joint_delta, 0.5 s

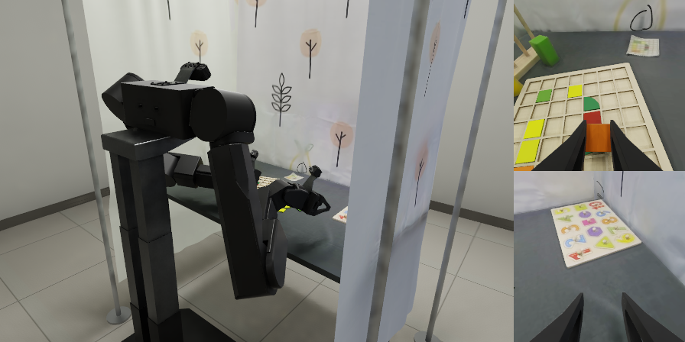R joints 13 25 21 -125 -1 -53 48, 332 -300 114, 82 -34 -45, -39 -92 0, 38. L joints 31 -16 -70 88 18 76 -42, 497 121 53, 85 26 -45, 22 -97 -14, 23. Camera -559 -776 589, 72 60 -34, 64 -77 0

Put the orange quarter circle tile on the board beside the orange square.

R500500500500500500500501 L440469563544446512457494
